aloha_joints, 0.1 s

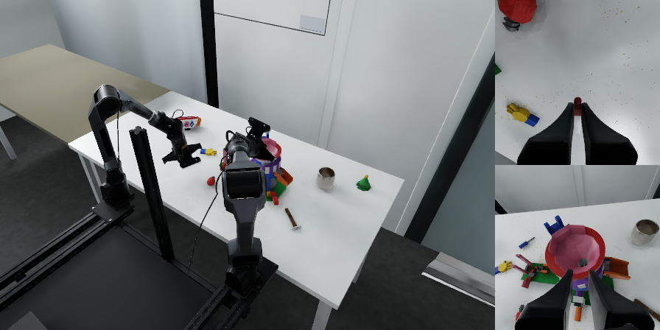R joints 42 77 -52 -51 31 80, 337 -117 245, 79 14 -60, 4 -98 -17, 16. L joints -30 90 -41 25 37 69, 267 209 68, 27 16 -95, -87 46 -17, 8. Camera -458 -636 948, 63 45 -63, 59 -81 1
[-0.520, 1.573, -0.724, 0.440, 0.639, 1.202, 0.08, 0.732, 1.351, -0.905, -0.898, 0.545, 1.397, 0.16]

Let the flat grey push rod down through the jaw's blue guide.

[-0.521, 1.535, -0.795, 0.480, 0.622, 1.078, 0.00, 0.648, 1.251, -0.789, -0.758, 0.397, 1.294, 0.17]
